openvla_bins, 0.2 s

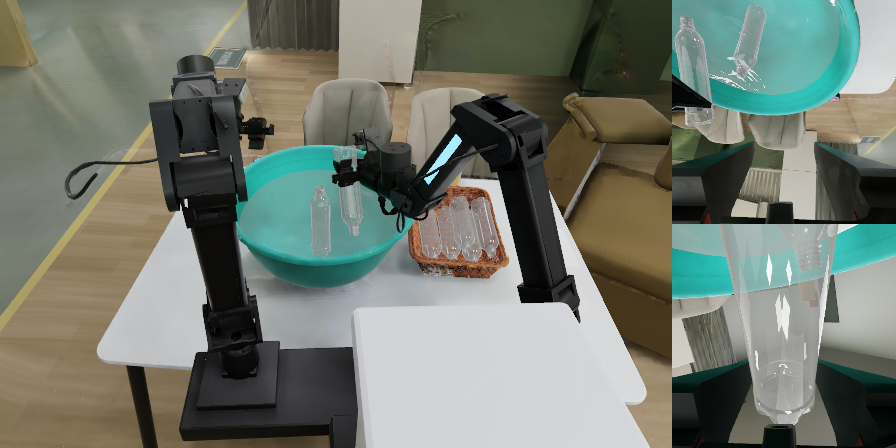R 22 -140 1082, -56 -39 73, -82 18 -54, 50. L -180 -163 945, 24 11 96, -96 -8 25, 56. Camera 847, 1 -79 -62

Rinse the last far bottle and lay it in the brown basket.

132 108 119 129 128 129 25 128 128 128 128 128 128 166
